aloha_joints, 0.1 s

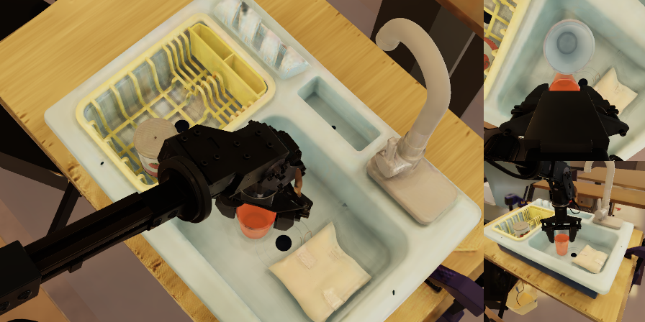R joints -6 -3 24 2 66 -40, 278 -29 85, 1 2 -100, 53 -85 -1, 40. Camera 123 -168 733, 26 27 -93, 72 -70 0
[-0.111, -0.054, 0.420, 0.030, 1.151, -0.699, 0.77]

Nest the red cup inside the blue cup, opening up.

[-0.109, -0.056, 0.411, 0.029, 1.159, -0.697, 0.00]
